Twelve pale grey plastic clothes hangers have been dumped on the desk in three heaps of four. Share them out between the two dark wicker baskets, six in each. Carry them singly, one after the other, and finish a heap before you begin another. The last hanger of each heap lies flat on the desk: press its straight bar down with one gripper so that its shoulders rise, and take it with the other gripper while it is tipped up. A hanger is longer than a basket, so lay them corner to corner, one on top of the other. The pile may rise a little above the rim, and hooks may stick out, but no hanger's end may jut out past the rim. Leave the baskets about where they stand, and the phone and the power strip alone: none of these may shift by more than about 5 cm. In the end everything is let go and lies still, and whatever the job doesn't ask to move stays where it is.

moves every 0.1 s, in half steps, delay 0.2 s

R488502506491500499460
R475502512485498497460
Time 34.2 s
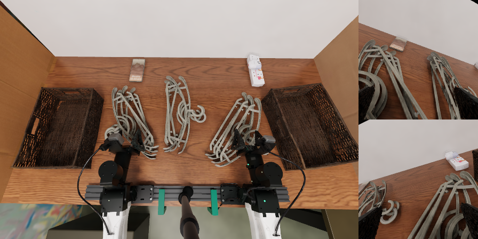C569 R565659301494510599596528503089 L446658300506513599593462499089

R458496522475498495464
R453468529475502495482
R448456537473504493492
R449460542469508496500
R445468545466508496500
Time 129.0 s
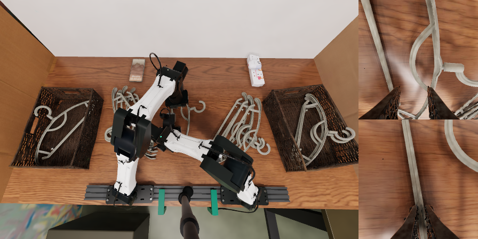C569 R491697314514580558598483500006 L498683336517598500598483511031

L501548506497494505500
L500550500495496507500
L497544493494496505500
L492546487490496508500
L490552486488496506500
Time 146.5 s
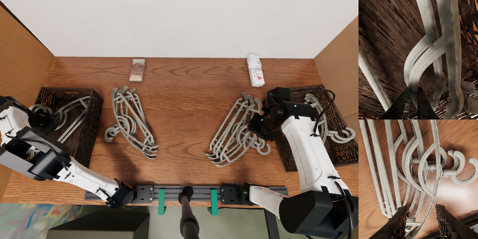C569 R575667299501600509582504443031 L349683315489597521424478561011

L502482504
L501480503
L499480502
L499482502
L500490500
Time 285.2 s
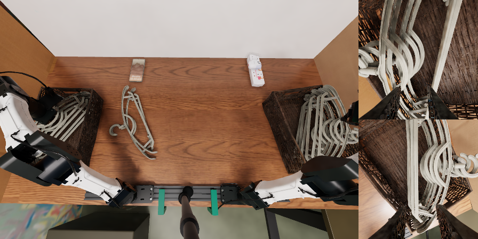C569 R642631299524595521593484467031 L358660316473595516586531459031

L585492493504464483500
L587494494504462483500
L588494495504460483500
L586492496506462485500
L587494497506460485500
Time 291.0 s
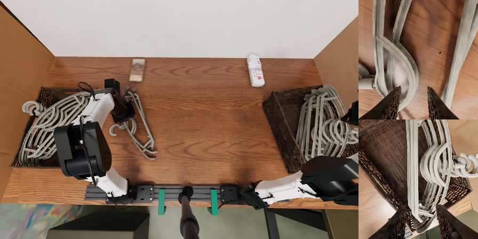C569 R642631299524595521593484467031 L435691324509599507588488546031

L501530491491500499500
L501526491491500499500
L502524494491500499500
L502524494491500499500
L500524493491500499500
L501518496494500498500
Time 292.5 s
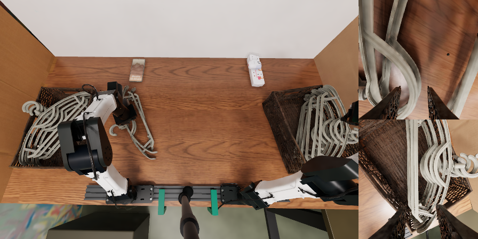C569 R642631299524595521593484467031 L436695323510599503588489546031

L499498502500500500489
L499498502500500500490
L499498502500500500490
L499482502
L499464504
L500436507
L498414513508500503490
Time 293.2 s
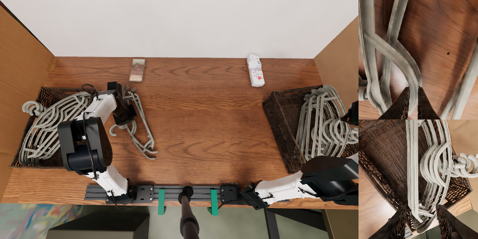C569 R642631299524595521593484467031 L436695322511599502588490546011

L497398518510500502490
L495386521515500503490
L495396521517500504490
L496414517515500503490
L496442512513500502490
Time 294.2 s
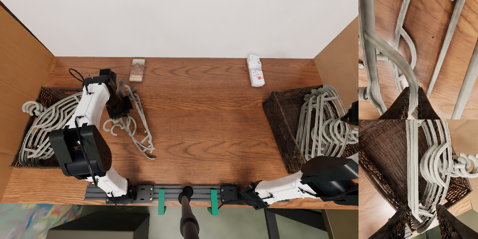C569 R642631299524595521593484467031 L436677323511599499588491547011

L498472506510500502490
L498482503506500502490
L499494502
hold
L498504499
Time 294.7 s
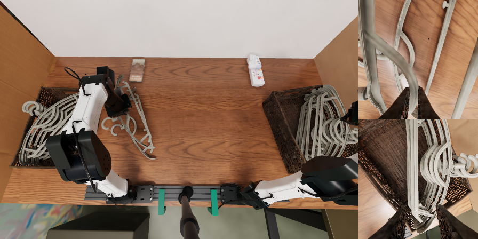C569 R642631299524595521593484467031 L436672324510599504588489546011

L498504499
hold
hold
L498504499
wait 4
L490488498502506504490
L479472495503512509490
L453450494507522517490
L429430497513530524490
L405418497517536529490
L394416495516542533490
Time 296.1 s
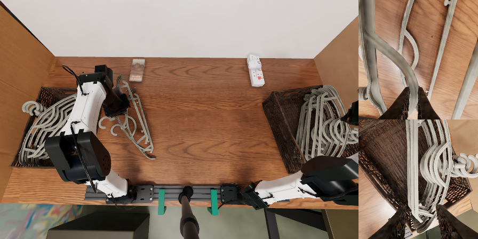C569 R642631299524595521593484467031 L433669323507600503591492541011

L395430493514542532490
L400442489510542531490
L413454489505538528490
L416456488503536527490
L415456490503536527490
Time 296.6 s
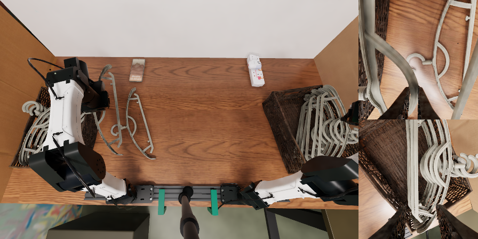C569 R642631299524595521593484467031 L412656321491599511598507519011

L416458491505534525490
L414458491503534527490
L410460493505534528490
L412460493503534527490
L412464490501534527490
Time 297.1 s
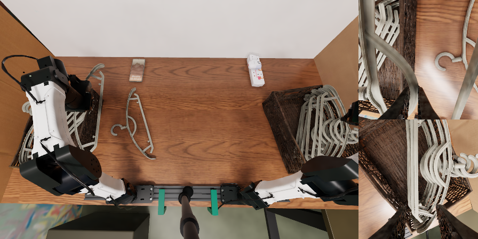C569 R642631299524595521593484467031 L396650320480597516598520501011

L412464493501534527490
L414470494499532526490
L412474493496532527490
L411478495493532527490
L413486496493530524490
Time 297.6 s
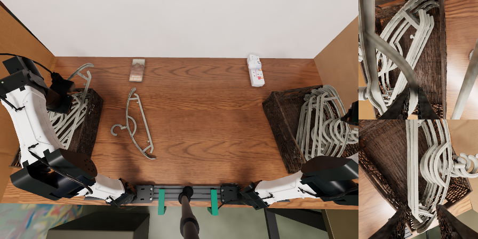C569 R642631299524595521593484467031 L379643318468592523592536485011

L411490495490530525490
L409490495490530525490
L413490496490530525490
L420496496488528521490
L432504497489524516490
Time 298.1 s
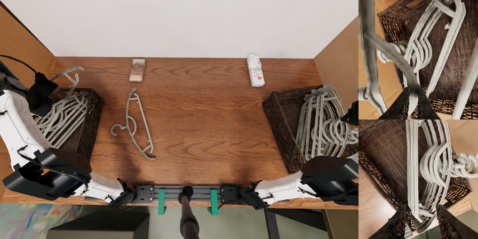C569 R642631299524595521593484467031 L362638317457586527582550470011

L440506500490522515490
L450508499492518512490
L461506500494514508490
L474514502495510504490
L482520505496506499490
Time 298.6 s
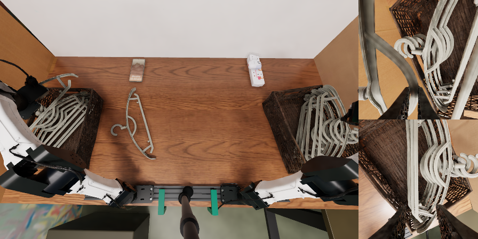C569 R642631299524595521593484467031 L352638316453584528573555458011

L485526507496504495490
L488528506497502493490
L491530503497502493490
L492528502497502493490
L493526503499502494490
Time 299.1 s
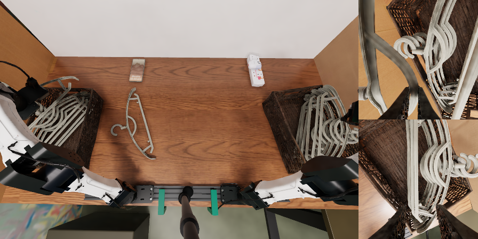C569 R642631299524595521593484467031 L350641316454585526572553455011

L493522503
L494520501
L494520501
L494520501
L494520501
L496518502
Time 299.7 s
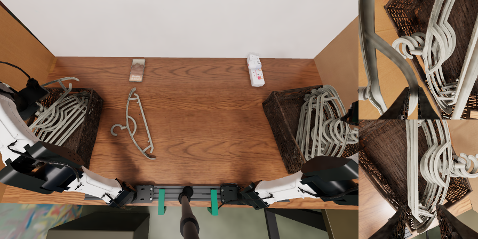C569 R642631299524595521593484467031 L350641316454585526572553455011

L499516502
L501510503
L500506500
L501506498
L501504498
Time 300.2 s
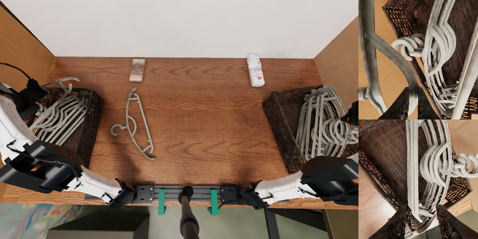C569 R642631299524595521593484467031 L349643317456586527573552455011

L501504498
hold
hold
hold
hold
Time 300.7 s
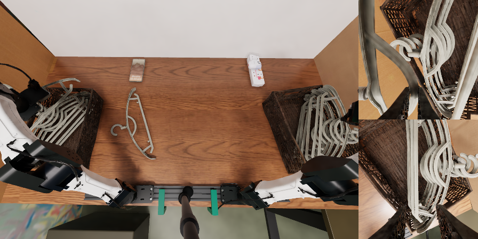C569 R642631299524595521593484467031 L349644317456586526573551454011

L498516499496500495490
L498536499494500488490
L497556498490500483490
L496560499489500480490
L495532504494500488490
L494518508498500492490
L493508510499500494490
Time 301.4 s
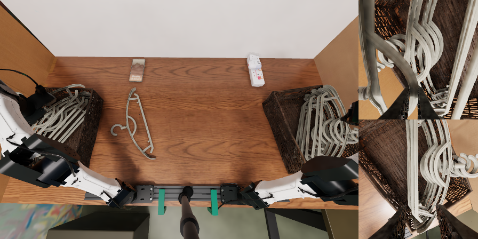C569 R642631299524595521593484467031 L350655315466592519578539451011

L493512510500500493490
L494512508499500494490
L495508507499500494490
L495500507501500496490
L493498507501500496490
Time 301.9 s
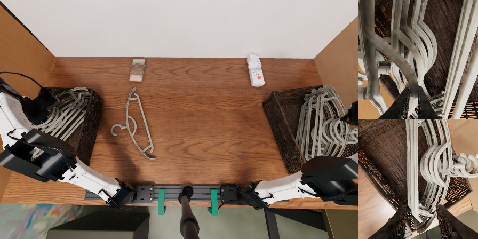C569 R642631299524595521593484467031 L350663315473595514581531450011

L493500507
L493502507499500497490
L494500508499500494490
L494498508497500493490
L493494507
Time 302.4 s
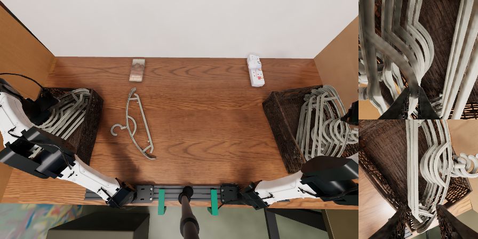C569 R642631299524595521593484467031 L349666316477597512582526449011

L493488507
L494484505
L494482505
L497488505
L498494503
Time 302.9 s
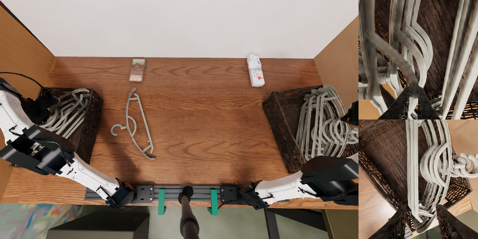C569 R642631299524595521593484467031 L349666316479597511583524449011

hold
hold
hold
hold
hold
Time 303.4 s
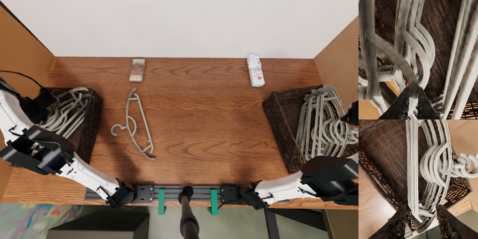C569 R642631299524595521593484467031 L348665317479597512583524449011

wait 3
L500500500500500500522
L500500500500500500522
L500500500500500500516
hold
hold
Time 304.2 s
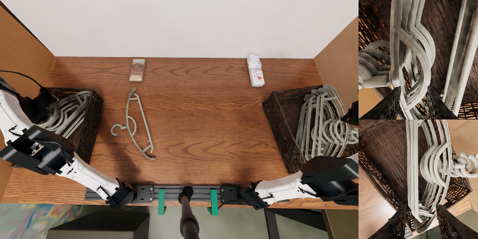C569 R642631299524595521593484467031 L348665317479597512583524449031

hold
R478506500501496503476
R456514496502492504476
R430520495505488506490
R414510494510486507500
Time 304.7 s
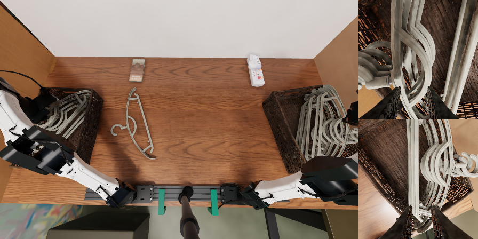C569 R640634299521596519594485468006 L348665317479597512583524449031

R412504497512486508500
R412510500513486509500
R411518502512486511500
R408522500514486512500
R431512501512492511500
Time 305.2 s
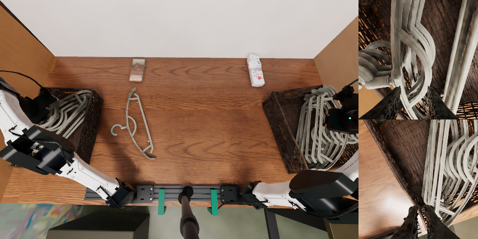C569 R626638297516596523597490476006 L348665317479597512583524449031

R430512500512492511500 L504492498
R424518501512492511500 L505484496
R410524501513488514500 L504474498
R431512501512492511500 L501472503
R431512501512492511500 L503464502
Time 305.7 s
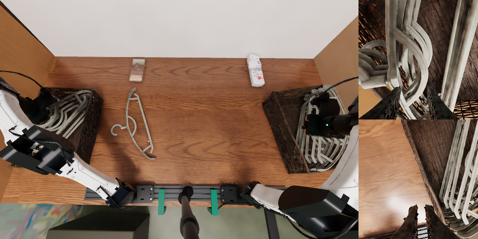C569 R609644297507596529599497486006 L349664316480597511583523449031

R424518501514492512500 L510460500
R409524498513490514500 L513452502503498502500
R431516498511494512500 L509462504
R431516498511494512500 L532476503505492503500
R425522499513494514500 L558484501507484505500
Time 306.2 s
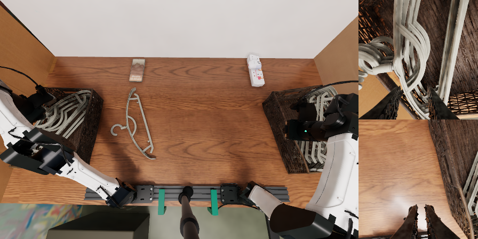C569 R595648296499594534600503494006 L351657315480597511583523449031

R410526496511490515500 L581480495507478505500
R432516497511494512500 L568464496507482507500
R433516498510496514500 L566464492509478511500
R426522498511496512500 L568478489508476510500
R412526493510492514500 L581488481506472509500
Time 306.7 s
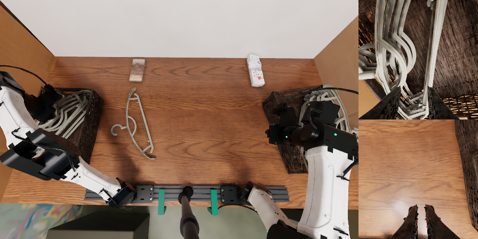C569 R582653296493592540600507501006 L362657316479597513586524456031

R432518492508496513500 L563484490506478509500
R434518493507498515500 L564484488506476509500
R429522494508496513500 L567488488506474512500
R416528491508494513500 L577492483506470512500
R440520492506500512500 L558486489506476512500
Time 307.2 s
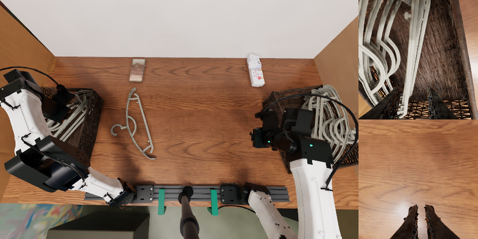C569 R569657296485589544599512510006 L375658314477597512590526465031

R442522492505502511500 L557486488506474512500
R437524493506500509500 L561492489506472512500
R425528489506498509500 L575496486506470512500
R448522491504504508500 L557492491509476511500
R450522492504506508500 L553490490511474512500
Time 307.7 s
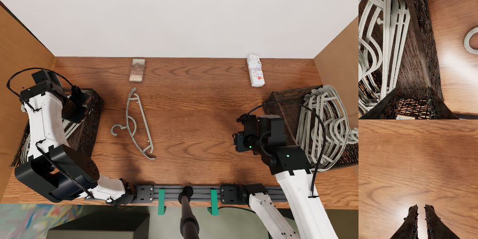C569 R552662295475584548596517520006 L390660313473596510593529476031

R443522495507504507500 L559494492510472514500
R430526493508500506500 L572496491508470513500
R454522493505504503500 L555494492508474513500
R455522495505506503500 L551494489508472513500
R445526498507506505500 L558496489507472515500
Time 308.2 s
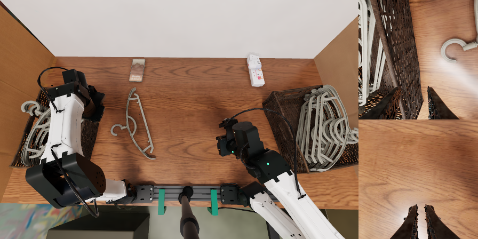C569 R536666293467579551594520529006 L406661315468594509594533488031

R431532494507502505500 L570496490507472515500
R456530494 L551494489508476513500
R456528496503506499500 L547496491510474514500
R447524500509504501500 L553498493509472516500
R432528497509502501500 L567502498507472517500
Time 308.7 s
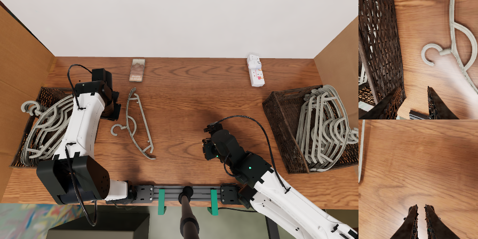C569 R522670292462575554592521534006 L419662316464593508593536499031

R458526498506504499500 L547502499507476515500
R457526499506506499500 L545502509509474516500
R447522500509504501500 L552496516510474517500
R432526497509500501500 L565496523512474518500
R454520500507504500500 L547496520514478515500
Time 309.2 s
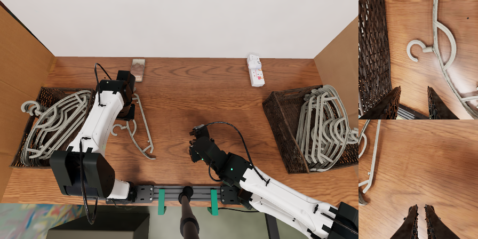C569 R507674291458571557589521540006 L433664315459591502591541508031

R450514502507504500500 L546496522514478515500
R436504504510502502500 L552494524513478516500
R419502505514500505500 L566498528512478518500
R435494509513502506500 L550500523511482515500
R437494510512504504500 L539504525514482515500
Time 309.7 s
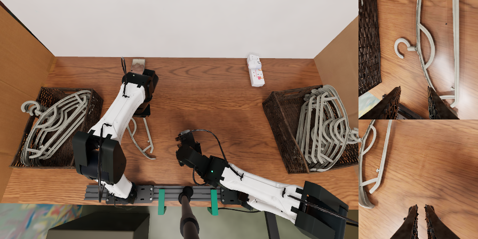C569 R494680289456569558587518545006 L447666319453588498587546516031

R427494510512502504500 L536504525513482516500
R411494506514500505500 L539508527510482517500
R434494508511502505500 L533508523510488514500
R442496511511504505500 L509510516512492511500
R444496515511504505500 L490508508510496510500
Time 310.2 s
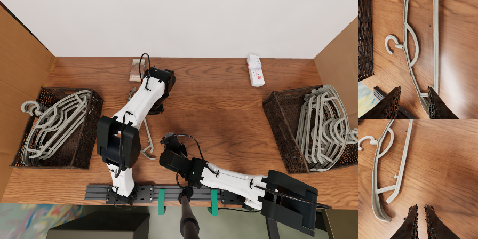C569 R481682289454566560586516549006 L456669322449586494583551524031

R440496512509502504500 L482510505509498508500
R449496511508502503500 L478514500506498509500
R456492511507502505500 L475510497503498509500
R465496515507502505500 L478502497503500509500
R474498516507502505500 L481496499505500511500
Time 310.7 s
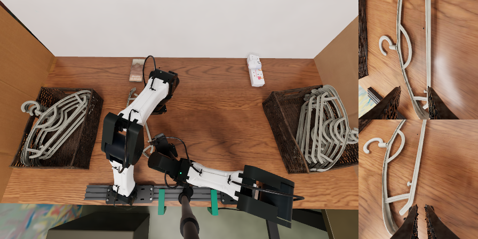C569 R471684290453563562585514550006 L458672323449586495582550526031

R480502518505504503500 L484494499505500511500
R484500520 L486494500506500509500
R482500522 L486494500506500509500
R483498525 L486494500504500508500
R485498521 L487492501505500506500
